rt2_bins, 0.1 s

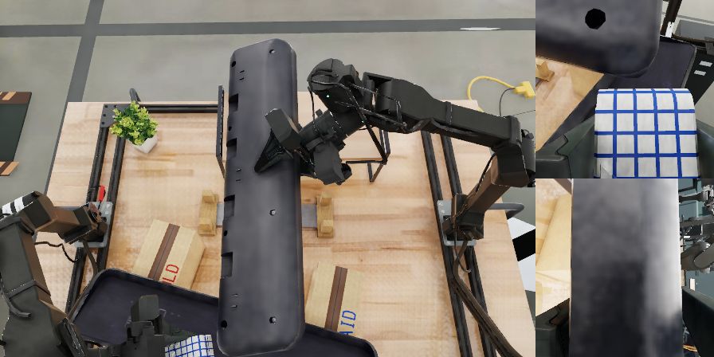R -3 14 367, -42 79 -45, 0 49 87, 53. L -297 132 313, 12 -84 -53, -97 -20 10, 54. Camera -305 13 1015, 41 0 -91, 0 -100 0

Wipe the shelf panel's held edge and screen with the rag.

0 128 128 128 128 128 128 129 128 128 128 128 128 128 129
